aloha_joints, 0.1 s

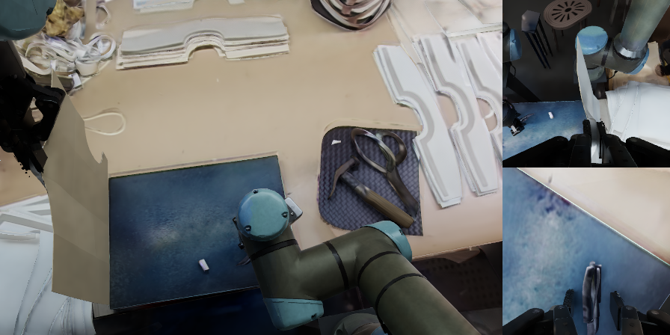R joints 100 -106 149 -134 -90 -110, 243 -63 43, 0 0 -100, -86 -50 0, 42. L joints 67 -93 69 -43 -98 -15, 334 203 466, -44 3 -90, 8 100 0, 9. Camera 114 -23 899, 35 -6 -94, -18 -98 0
[1.174, -1.616, 1.213, -0.743, -1.718, -0.269, 0.10, 1.738, -1.843, 2.601, -2.340, -1.572, -1.918, 0.48]

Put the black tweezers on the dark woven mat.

[1.174, -1.616, 1.213, -0.743, -1.718, -0.269, 0.00, 1.738, -1.835, 2.604, -2.350, -1.572, -1.918, 0.48]
